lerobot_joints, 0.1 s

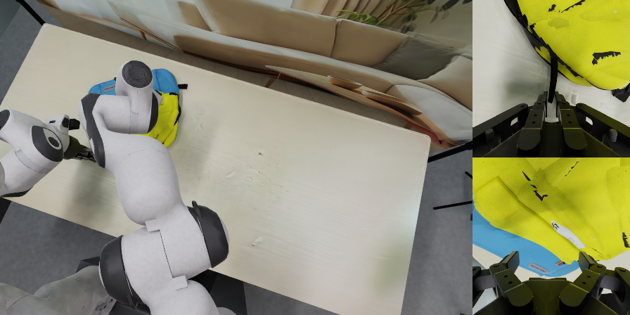R joints 27 48 13 -81 18 146 77, 619 298 111, 7 46 -88, -98 20 2, 85. L joints -4 13 26 -144 -38 147 -7, 408 365 41, 3 -25 -97, 30 -92 25, 10. Camera 324 -178 1003, 23 7 -97, 28 -96 0
{"right_j1.pos": 27.1, "right_j2.pos": 48.0, "right_j3.pos": 13.1, "right_j4.pos": -80.8, "right_j5.pos": 18.3, "right_j6.pos": 146.3, "right_j7.pos": 77.1, "right_grip.pos": 100, "left_j1.pos": -4.3, "left_j2.pos": 13.5, "left_j3.pos": 25.8, "left_j4.pos": -144.5, "left_j5.pos": -38.3, "left_j6.pos": 146.9, "left_j7.pos": -7.4, "left_grip.pos": 11}

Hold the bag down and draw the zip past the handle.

{"right_j1.pos": 27.4, "right_j2.pos": 48.0, "right_j3.pos": 12.3, "right_j4.pos": -79.0, "right_j5.pos": 17.2, "right_j6.pos": 144.3, "right_j7.pos": 77.2, "right_grip.pos": 100, "left_j1.pos": -0.6, "left_j2.pos": 18.4, "left_j3.pos": 25.7, "left_j4.pos": -135.2, "left_j5.pos": -36.4, "left_j6.pos": 141.5, "left_j7.pos": 1.2, "left_grip.pos": 0}
